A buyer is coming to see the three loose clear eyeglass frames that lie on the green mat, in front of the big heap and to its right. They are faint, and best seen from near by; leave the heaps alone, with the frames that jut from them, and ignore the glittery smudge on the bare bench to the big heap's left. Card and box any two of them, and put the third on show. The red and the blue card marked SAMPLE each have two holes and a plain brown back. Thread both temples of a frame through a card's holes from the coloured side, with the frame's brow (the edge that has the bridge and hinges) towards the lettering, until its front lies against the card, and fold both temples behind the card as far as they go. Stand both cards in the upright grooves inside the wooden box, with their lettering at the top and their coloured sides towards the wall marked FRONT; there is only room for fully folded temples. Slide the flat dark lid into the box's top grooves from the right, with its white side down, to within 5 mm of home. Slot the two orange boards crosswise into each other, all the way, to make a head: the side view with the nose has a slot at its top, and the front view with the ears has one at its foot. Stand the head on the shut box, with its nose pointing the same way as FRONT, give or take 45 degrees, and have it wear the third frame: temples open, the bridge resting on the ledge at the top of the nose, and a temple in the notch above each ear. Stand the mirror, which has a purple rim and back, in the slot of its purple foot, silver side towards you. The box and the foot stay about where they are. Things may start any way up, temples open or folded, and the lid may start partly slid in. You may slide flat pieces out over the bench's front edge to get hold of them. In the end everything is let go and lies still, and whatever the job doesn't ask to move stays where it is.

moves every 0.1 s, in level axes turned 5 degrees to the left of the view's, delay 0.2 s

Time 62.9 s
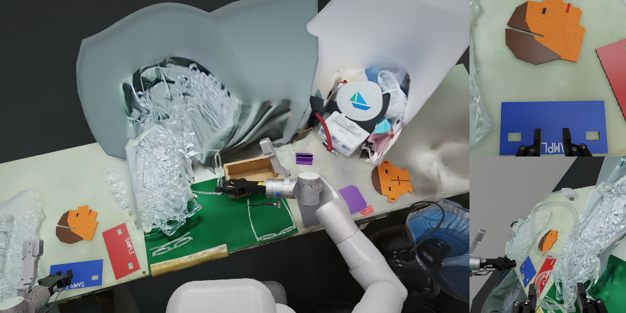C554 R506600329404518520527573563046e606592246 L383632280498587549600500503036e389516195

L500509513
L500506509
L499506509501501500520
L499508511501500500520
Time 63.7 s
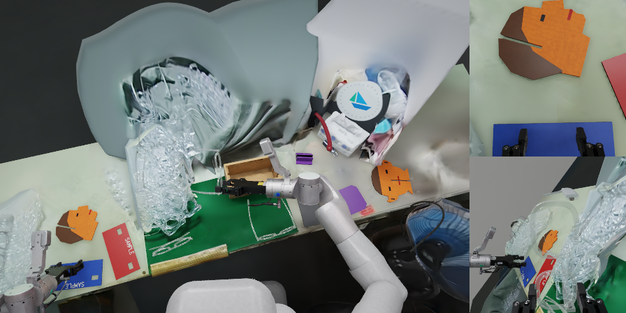C554 R506600329404518520527573563046e606592246 L383639288498587549600501503058e384523202

L500505507
L500504506500500499510
L499505506500500500510
L500505506501500500506
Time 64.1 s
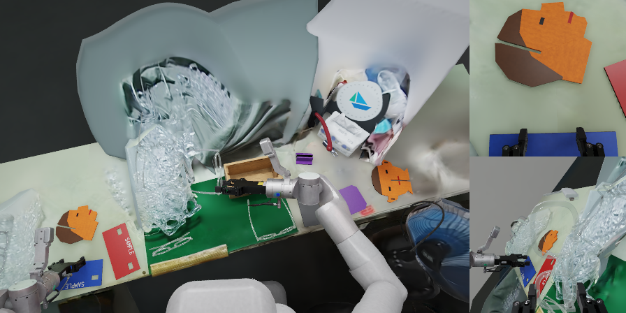C554 R506600329404518520527573563046e606592246 L383641290498587549600500503061e383526204

L500505505
L499505504
L499505504
L499504503
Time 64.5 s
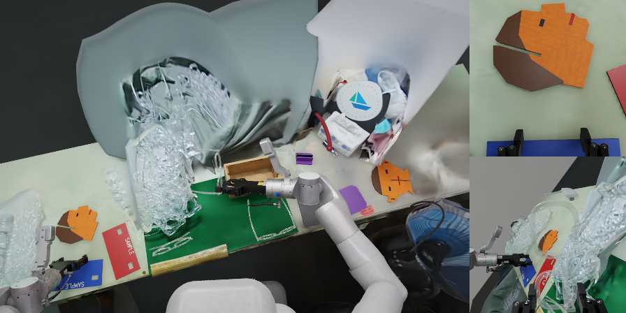C554 R506600329404518520527573563046e606592246 L383643292498587550600500503067e382527206

L499504503
L499503502
L500503501
L500504500
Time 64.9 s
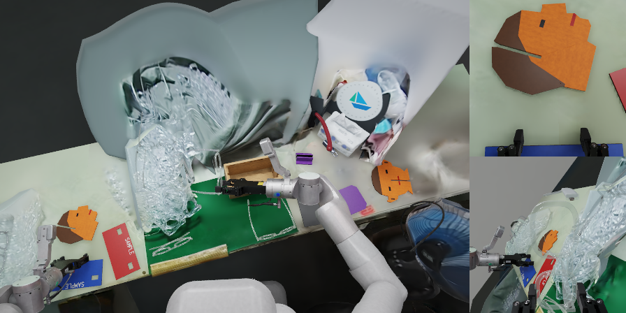C554 R506600329404518520527573563046e606592246 L383645293499587550600500503067e382529207

L500505500
L499505500
L499505500
L499504500
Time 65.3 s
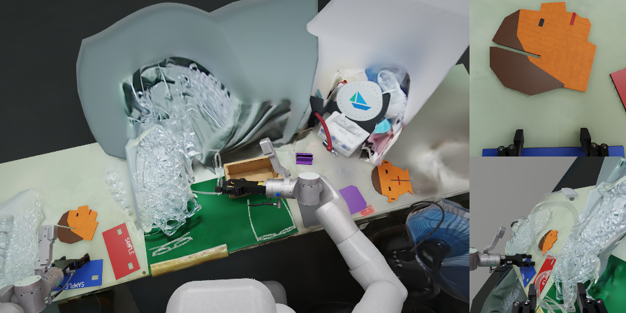C554 R506600329404518520527573563046e606592246 L383646294499587550600500503067e381529208

L499504499
L499504500
L500505499
L500505498
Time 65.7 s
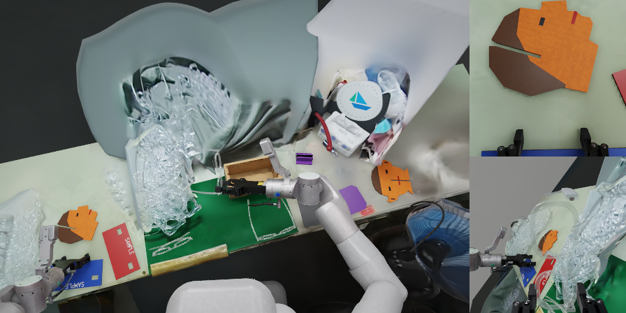C554 R506600329404518520527573563046e606592246 L383647294498586551600500503067e381530209

L501505497
L501505496
L501505496
L501505496
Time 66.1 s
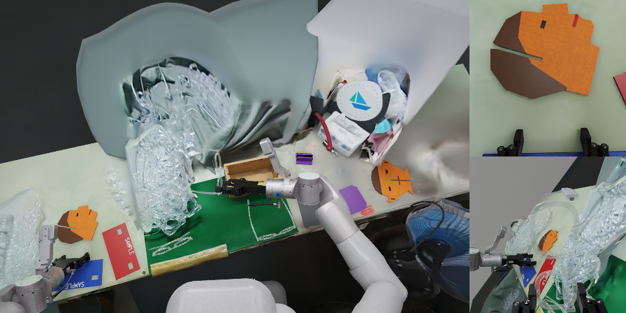C554 R506600329404518520527573563046e606592246 L383647295498586551600501503068e381530209

L501505496
L501504496
L501504496
L501505496
L501505496
L501505496
L501505496
L501504496
L501504492
L501503488
L500503483
L498503481
L497503480
L498502485
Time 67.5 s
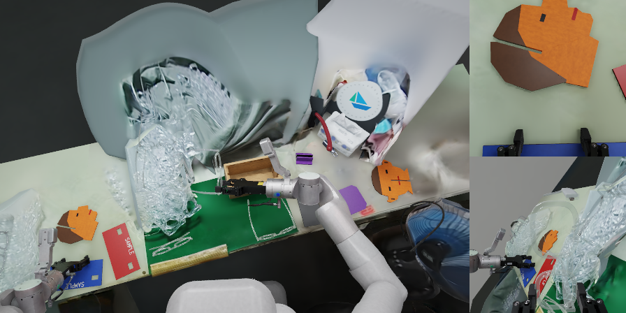C554 R506600329404518520527573563046e606592246 L382647291498586551600500503068e382528207

L498502485
L498502484
L496502482
L497502483
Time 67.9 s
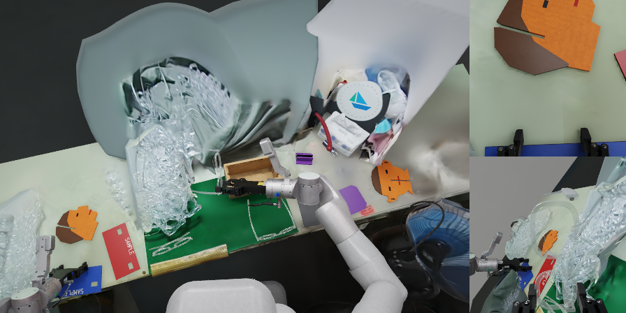C554 R506600329404518520527573563046e606592246 L381647285498586551600500503068e383526205

L498496490
L500490496
L500486501
L500486503
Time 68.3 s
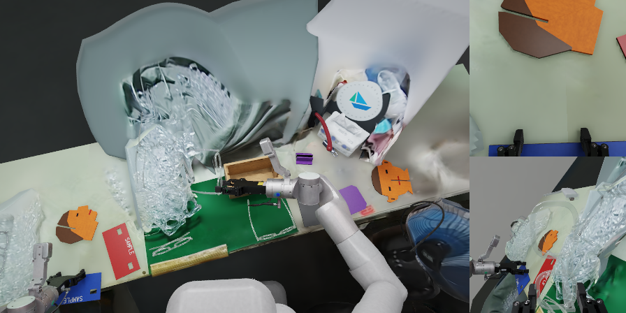C554 R506600329404518520527573563046e606592246 L381645281498587549600500503068e384523203

L500485502500500500460e504489498
L500485500500500500460e505487497
L500486496499500500470
L500486496500500500490
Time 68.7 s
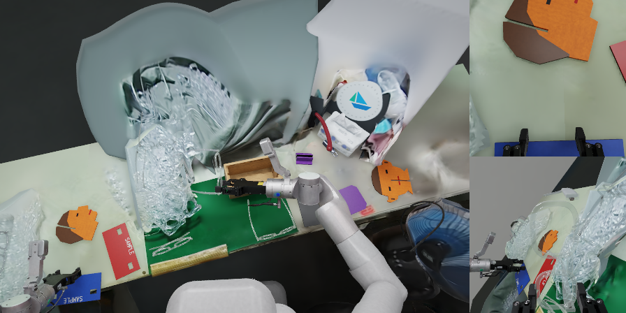C554 R506600329404518520527573563046e606592246 L381640282498587550600500503037e386519201

L499484497
L499485497
L499489498
L500495500
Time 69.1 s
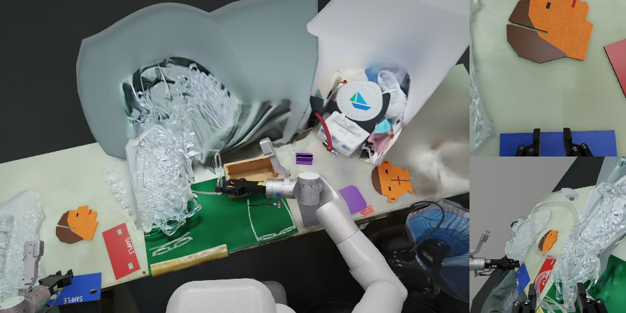C554 R506600329404518520527573563046e606592246 L381634280498587549600500503027e388515199

hold
hold
hold
hold
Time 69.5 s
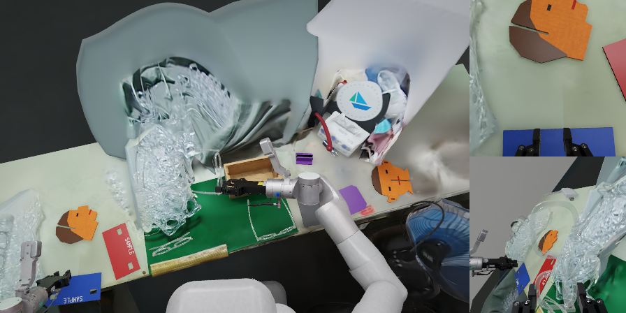C554 R506600329404518520527573563046e606592246 L381633280498587549600500503027e389514198

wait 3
L500500503500501501500e499500502
L501501510501504505500e497501508
L504504519502507509500e493503517
L511506529504511511500e490506525
L519506538507513512500e489511530
L529505544510513512500e488516533
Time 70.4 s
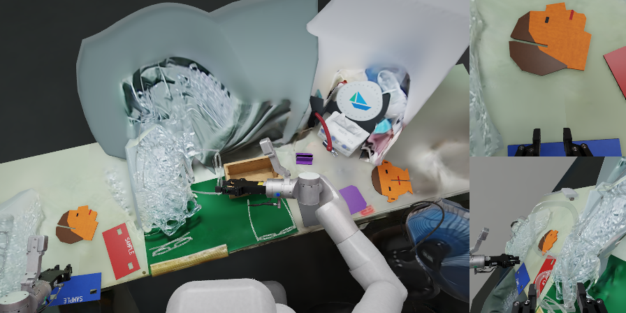C554 R506600329404518520527573563046e606592246 L381633288492584553599513494027e387516204

L540503547513513510500e488522535
L550499547517512507500e489528533
L555494544520509504500e490534529
L557489537521504499500e492540524
